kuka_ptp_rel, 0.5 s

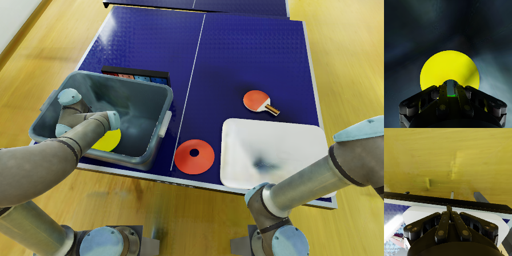R joints 20 -69 109 -115 -73 -156, 362 -687 40, 19 33 -93, -98 12 -15, 0. L joints 95 -73 115 -132 -91 50, 499 482 38, 0 0 -100, 69 72 -1, 19. Camera -3 5 979, 50 1 -87, 0 -100 -1

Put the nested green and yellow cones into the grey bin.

R: GRIP(0.0)
L: PTP_REL {A1 0.05, A2 -0.02, A3 -0.16, A4 0.16, A5 0.05, A6 0.06}
L: GRIP(15.3)
